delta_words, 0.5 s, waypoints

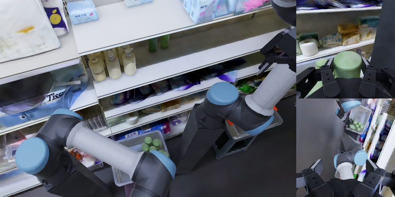R 270 337 236, -1 99 10, -58 -9 81, 85. L 105 1309 349, 9 31 95, 100 1 -9, 51. Camera 939, 0 85 52, 100 0 0

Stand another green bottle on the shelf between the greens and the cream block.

R right 0 tipaway 0 L right 2 up 48 near 2 cw 10 close 40
